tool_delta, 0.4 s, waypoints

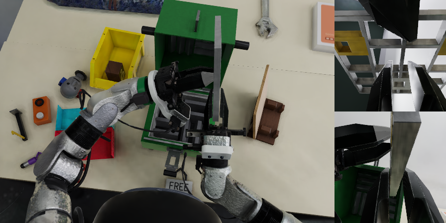R 92 439 225, -1 -53 85, 98 -15 -9, 10. L 77 401 246, 93 -38 4, 15 46 87, 14. Camera 683, 0 92 40, 100 0 0

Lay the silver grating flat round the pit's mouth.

R500500500500500500490 L502502501499501500499
